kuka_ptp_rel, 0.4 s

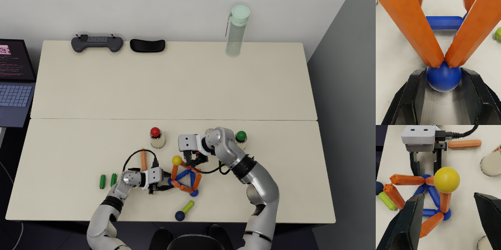R joints -88 -34 52 20 27 41 75, 327 6 160, -6 64 -77, 100 7 -1, 50. L joints -38 51 -49 28 -37 -15 -63, 282 61 20, 3 -88 -48, -100 -3 -1, 34. Camera 39 2 1020, 42 -1 -91, -4 -100 -1

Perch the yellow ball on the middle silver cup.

R: PTP_REL {A1 2.62, A2 4.16, A3 0.59, A4 0.34, A5 -0.92, A6 -0.05, A7 -4.20}
L: GRIP(0.0)
